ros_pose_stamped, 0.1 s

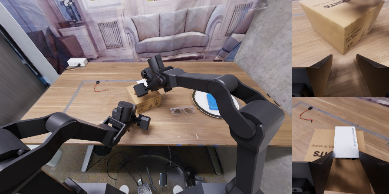R 485 22 114, 60 36 -72, 52 -86 0, 51. L 361 84 32, 77 -26 -58, -32 -95 0, 51. Camera 8 23 542, 69 1 -73, 0 -100 -1
right_pose: {position: {x: 0.4852, y: 0.0217, z: 0.1139}, orientation: {x: -0.893, y: -0.249, z: -0.362, w: 0.100}}
right_gripper: {position: 0.0514}
left_pose: {position: {x: 0.3613, y: 0.0842, z: 0.0318}, orientation: {x: 0.877, y: -0.143, z: 0.453, w: 0.075}}
left_gripper: {position: 0.0508}

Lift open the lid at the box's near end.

right_pose: {position: {x: 0.4976, y: 0.0293, z: 0.1139}, orientation: {x: -0.884, y: -0.274, z: -0.363, w: 0.108}}
right_gripper: {position: 0.0481}
left_pose: {position: {x: 0.3614, y: 0.0842, z: 0.0316}, orientation: {x: 0.877, y: -0.144, z: 0.452, w: 0.075}}
left_gripper: {position: 0.0513}
